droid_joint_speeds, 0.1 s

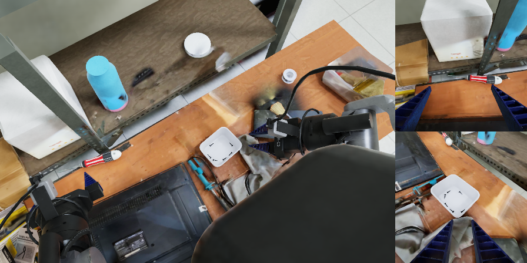R joints -11 -80 64 -103 -39 -17 -86, 283 -258 81, 54 60 -58, 76 -64 5, 33. L joints 3 8 0 -120 13 53 97, 445 216 162, 82 -13 -56, -17 -99 -2, 103. Camera 146 29 922, 28 -20 -94, -58 -82 0

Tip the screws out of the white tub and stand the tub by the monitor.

[-1.03, 0.04, 0.96, 0.33, 0.82, -0.34, 0.73, 0.67, 0.00, 0.00, 0.00, 0.00, 0.00, 0.00, 0.00, 0.00]
